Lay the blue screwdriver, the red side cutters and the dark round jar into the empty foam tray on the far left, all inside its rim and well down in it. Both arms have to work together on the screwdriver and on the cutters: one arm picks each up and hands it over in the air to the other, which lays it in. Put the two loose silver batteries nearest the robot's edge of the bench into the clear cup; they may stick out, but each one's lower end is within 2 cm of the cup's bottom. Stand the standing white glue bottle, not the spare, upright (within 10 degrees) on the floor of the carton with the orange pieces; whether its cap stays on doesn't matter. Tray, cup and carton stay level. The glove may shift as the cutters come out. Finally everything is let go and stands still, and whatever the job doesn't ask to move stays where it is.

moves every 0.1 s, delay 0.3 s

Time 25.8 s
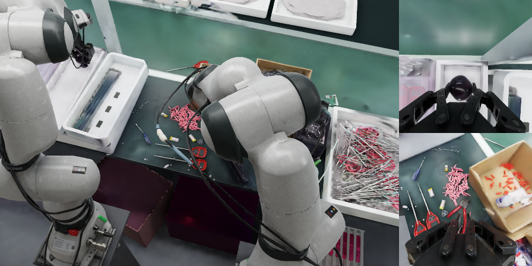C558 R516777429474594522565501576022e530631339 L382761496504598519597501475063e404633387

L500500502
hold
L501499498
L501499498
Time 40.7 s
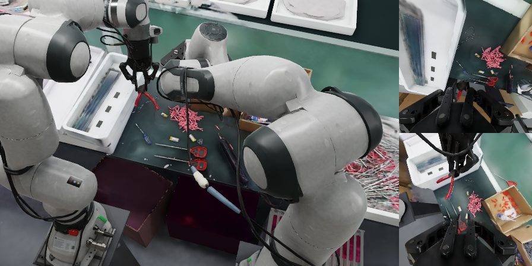C558 R487734425477596516564503577023e544618318 L446743443499589455600502502030e419624372

R468527498495509491500 L411498502499525498490
R468526499495509491500 L412498503499525498490
R467525498495508490500 L412499504500525498490
R467525499495508490500 L413501506500525497490
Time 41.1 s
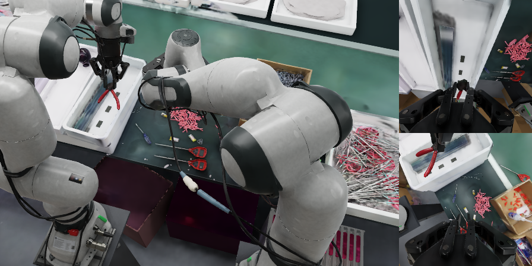C558 R476742421483598510570505571023e536621322 L418742444489589455598502480030e414623371

R467525499496508490500 L413502507500525497490
R469528501496509490500 L426512506500522497490
R471530503496509490500 L440522505501519498490
R476532506497507492500 L464536503500514498490
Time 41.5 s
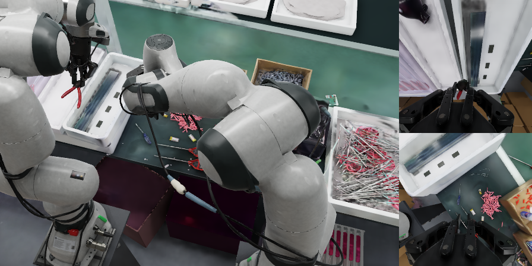C558 R465749418490599504575505566023e526626326 L389741446479588458591502459030e409622370

R479532509499506493500 L482548502500510498490
R483533511500504495500 L494553503499507499490
R485533511500504497500 L497553503499506499490
R487533512500503498500 L497545503499505500490
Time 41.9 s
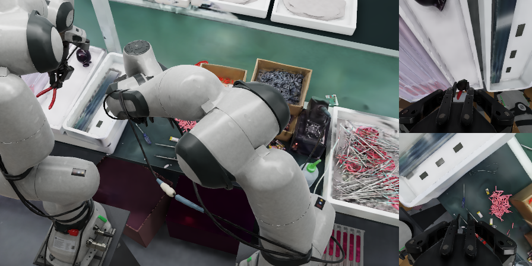C558 R456758417497600500579503562023e516633330 L371745446475589462585501447030e406622371

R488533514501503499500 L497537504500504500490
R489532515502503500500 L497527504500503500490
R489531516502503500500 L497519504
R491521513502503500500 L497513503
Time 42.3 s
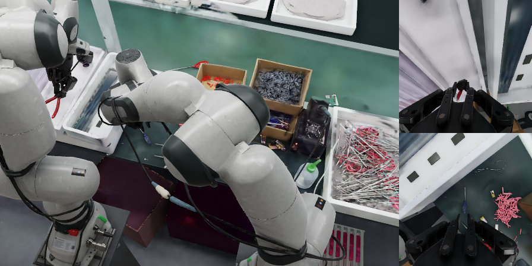C558 R452768418500600498579501561023e510640334 L371758446474589461583500444030e406626377

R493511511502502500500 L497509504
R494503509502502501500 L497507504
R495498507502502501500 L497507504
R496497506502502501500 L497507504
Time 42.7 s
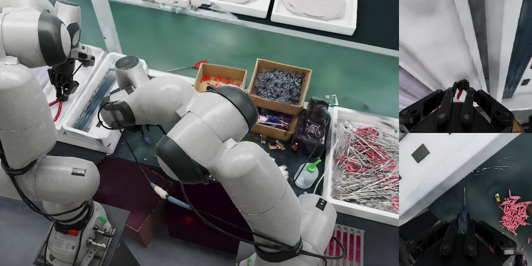C558 R450777420501600498580501560023e506646338 L371762446474588461583499444030e406627380

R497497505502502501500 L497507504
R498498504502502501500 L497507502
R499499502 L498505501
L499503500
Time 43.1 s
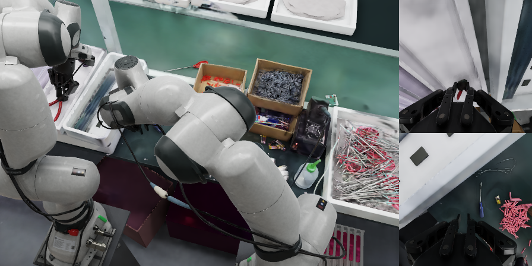C558 R449778421501600498580501560023e505647339 L371763447474589462582500443030e406628380

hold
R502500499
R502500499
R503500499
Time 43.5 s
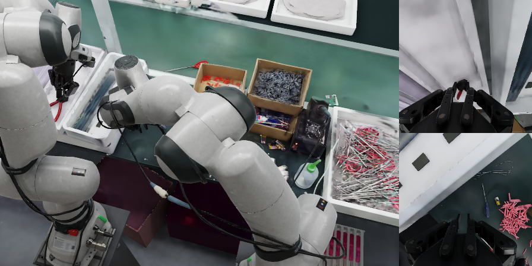C558 R449777422499600500581501559023e506647339 L370764447473589462582500443030e406628381

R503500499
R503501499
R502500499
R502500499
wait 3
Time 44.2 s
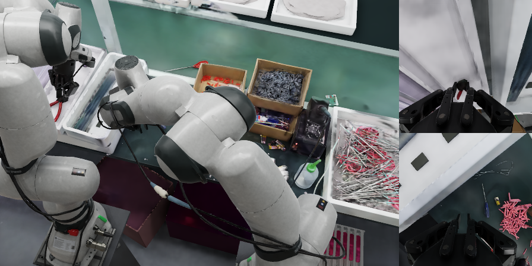C558 R449778422500600500581501559023e506647339 L370764447473589462582500442030e406628381

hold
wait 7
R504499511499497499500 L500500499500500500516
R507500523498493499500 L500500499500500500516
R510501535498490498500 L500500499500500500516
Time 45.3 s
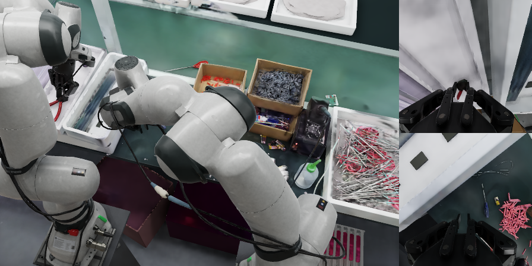C558 R449778422500600500581500559023e506647339 L370764447473589462582500442030e406628381

R511503544497487498500 L500500499500500500508
R509507549496486497500
R507512550495485497500
R502521540496487497500
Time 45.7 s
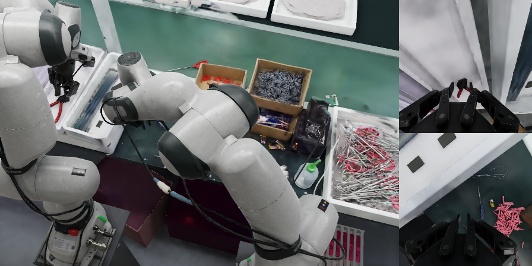C558 R452776427500600500578500563023e507648342 L370764447473589463582500442046e406628381

R498528530497490498500
R494533518498493498500
R492534510498495498500
R492530506498496498500
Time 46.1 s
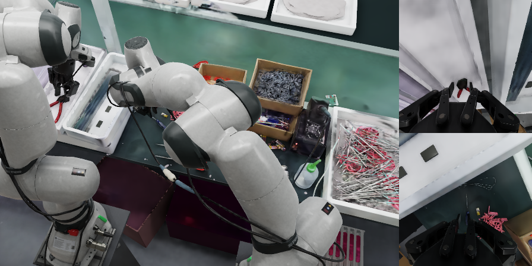C558 R457776439502600498571500571023e509654349 L370764447473589463582500442047e406628381

R493526506499496499500
R494520506499497499500
R495516507499497500500
R494513507500497500500
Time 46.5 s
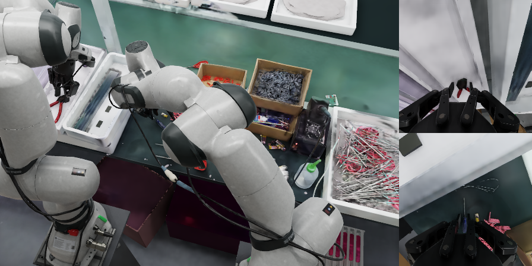C558 R456784441503600497569500573023e507660352 L370764447473589462582500442047e406628381

R495512507500497500500
R494511507500497500500
R494510507500497500500
R494510507500497500500
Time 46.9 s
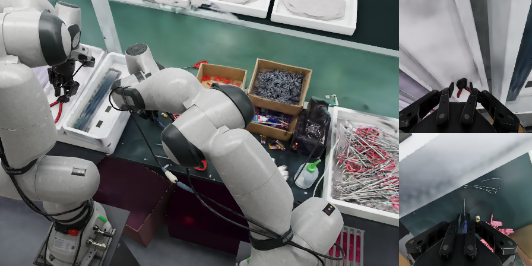C558 R456786441504600496569500573023e507662353 L370764447473589462582500442047e406628381

R495510507500497500500
R495510507
R496509506
R496506504
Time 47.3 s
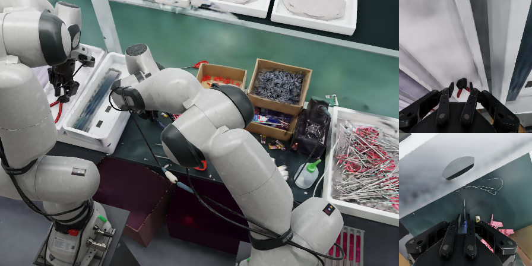C558 R456787441504600496568500573023e507662353 L370764447473589462582500442047e406628381

R497502503
R498501500
hold
R501501497
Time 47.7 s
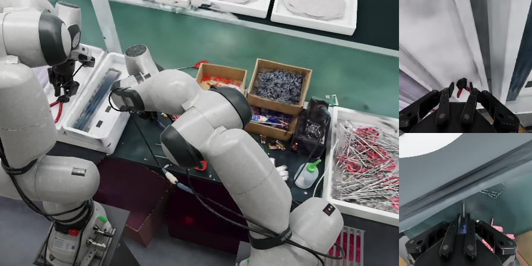C558 R455789443504600497567500575023e506665354 L370764447473589462582500442047e406628381

R501501497
R501501497
R501501497499500500478
R501501497499500500478
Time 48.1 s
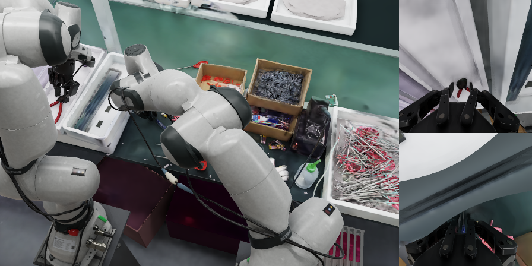C558 R455789444504600497566499575023e506666354 L370764447473589462582500442047e406628381

R501501497499500500480
R502501499499501500490
R503501500
R503501500
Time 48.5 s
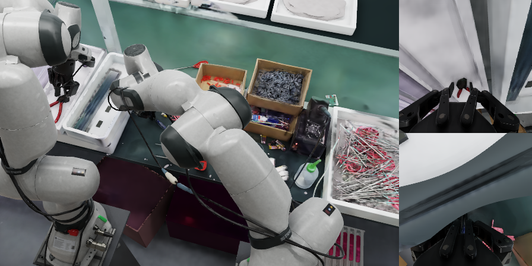C558 R454789443504600497566500575006e506666354 L370764447473589462582500442047e406628381

R503501500
R502501500
R502501500
R502501500
R502501500
R504493499 L500487500
R507484499 L500473500
R511473499501500500499 L502449500
R514461498 L504429497
R517452495501500501499 L521421494499496496500
R520446491500501501499 L539421492500493493500
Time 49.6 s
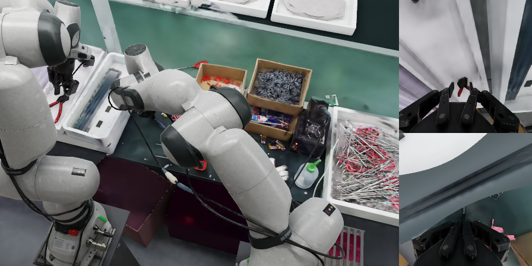C558 R455788443504600496567500574001e506665354 L370761448473589464582501442047e406627379

R524448488496509504499 L564440489500489488500
R527452486493516508499 L582459486500485484500
R529457486490522511499 L592474485500482483500
R530461486489525513499 L595482483499481483500
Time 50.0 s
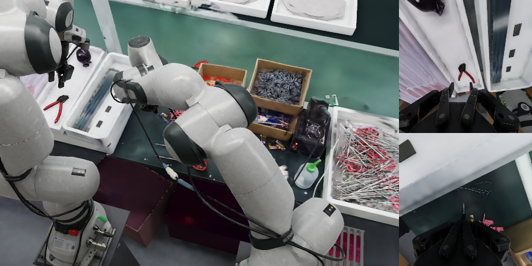C558 R459780445503600496568501573001e509660354 L374741447477591464584500445047e406621368

R528463485488527513499 L595485482499480483500
R526463484488527513499 L595484480499480483500
R524463483488527513499 L594482480500480482500
R523463483489528513499 L594480479500480482500
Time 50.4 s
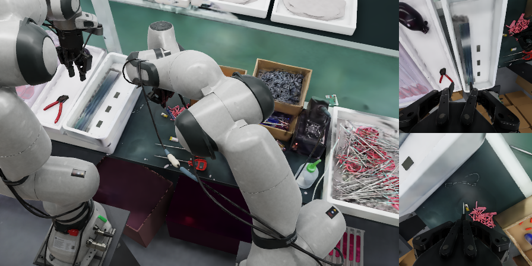C558 R468771445492599488580514558001e516653354 L399732445497594465589487457047e407618359

R523462482489528513499 L593480480500480482500
R523462482488528513499 L593480482501479483500
R524462482488527513499 L593481484502479483500
R524462482488527513499 L594482484502479483500
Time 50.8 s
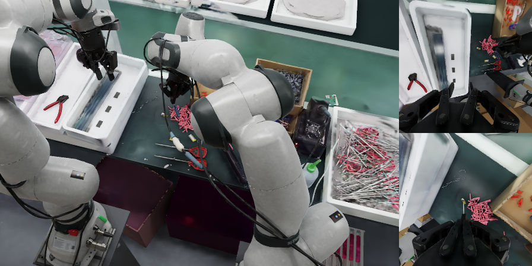C558 R477764445475595481589530533001e525647355 L425728441519593468592471473047e409616353

R524463483488528513499 L591486484502480483500
R524463482487528513499 L588490484501480483500
R522465482488526512499 L575500484500484487500
R520467483489524511499 L564508485499489491500
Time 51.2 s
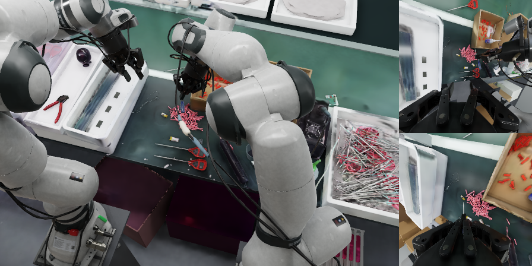C558 R485757445458588479590544505001e533642354 L451723437540589476589457488047e409615345

R512474483492517508499 L553516487498492495500
R504480484495510505499 L549522489498494496500
R498485485497506502499 L545525492498496497500
R494487486497504501499 L543527493497496497500
